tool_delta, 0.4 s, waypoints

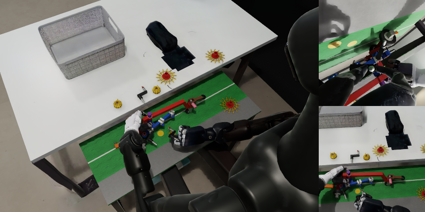R 56 926 444, -82 46 34, -56 -49 -66, 13, tips 0 92 166, -1 128 182, -14 93 121, -32 100 124, -51 106 119. L -41 912 519, 64 70 32, -45 0 90, 20, tips -3 102 162, -4 147 168, 12 111 112, 28 109 113, 48 110 110. Camera 882, 0 84 55, 100 0 0

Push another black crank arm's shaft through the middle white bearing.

R486495521502498493487t500500500 L500500500500501500480t500500500i500500500m500500500r500500500l500500500
